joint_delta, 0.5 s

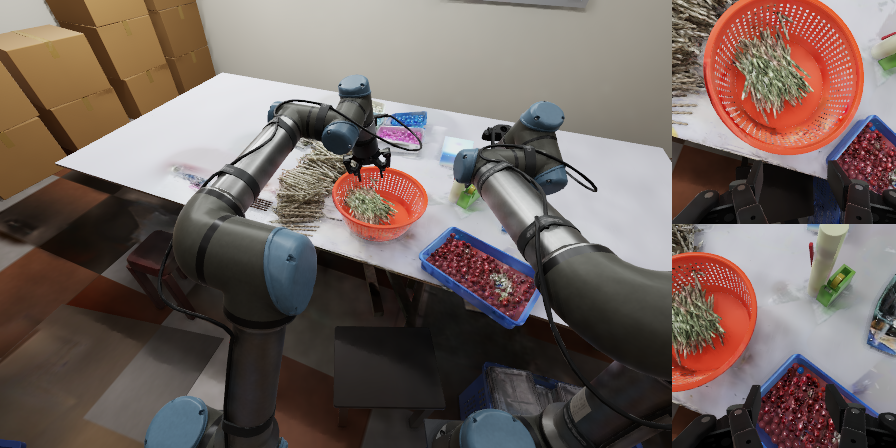R joints -89 -98 -91 -58 92 2, 645 -416 1021, 41 2 -91, 0 -100 -3, 64. L joints -107 -119 -57 -81 81 -19, 672 -86 1023, 18 -23 -96, 0 -97 23, 64. Camera -109 -2 1603, 70 2 -72, 4 -100 0

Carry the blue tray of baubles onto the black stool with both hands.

R477531502465508479470 L479513514474504479469
